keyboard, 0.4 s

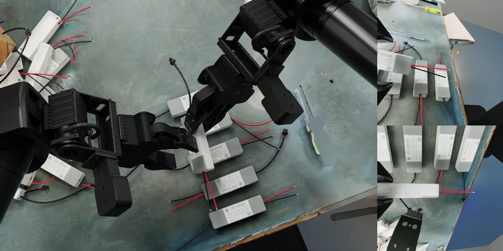R 16 868 179, -48 68 -55, -72 -67 -19, 21. L -12 847 125, 75 65 -10, -64 68 -37, 53. Camera 975, 0 98 20, 100 0 0

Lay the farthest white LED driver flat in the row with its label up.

R> a3 r1 s4 i1 q4 j2 x21 L> d14 f12 s7 i3 e5 z2
